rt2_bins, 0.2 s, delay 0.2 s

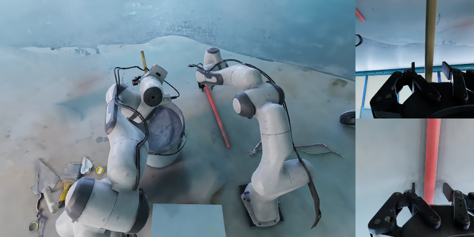R 721 -268 16, -2 -1 -100, -9 100 -1, 60. L 556 112 412, 81 6 -59, -7 100 1, 59. Camera -203 80 1283, 50 -8 -86, -15 -99 0

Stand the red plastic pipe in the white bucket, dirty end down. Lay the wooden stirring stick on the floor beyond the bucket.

0 128 128 128 128 128 128 80 128 128 128 128 128 128 79
